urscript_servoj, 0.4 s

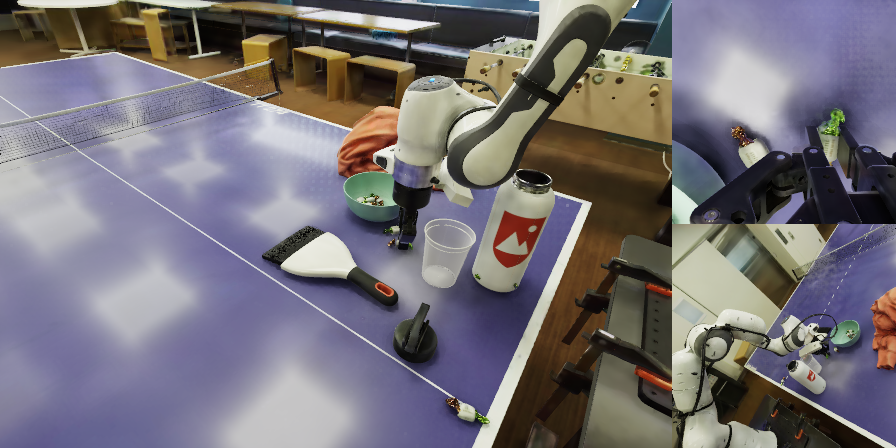R joints -15 43 13 -116 -35 157 -5, 579 -5 17, 3 -7 -100, -51 86 -8, 17. Camera 328 588 506, 48 -65 -58, -79 -61 2
servoj([-0.2676, 0.7471, 0.2247, -2.0327, -0.6155, 2.7349, -0.0940])
rq_move(205)

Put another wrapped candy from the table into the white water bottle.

servoj([-0.3348, 0.5577, 0.3175, -2.1310, -0.5271, 2.6410, -0.1568])
rq_move(254)
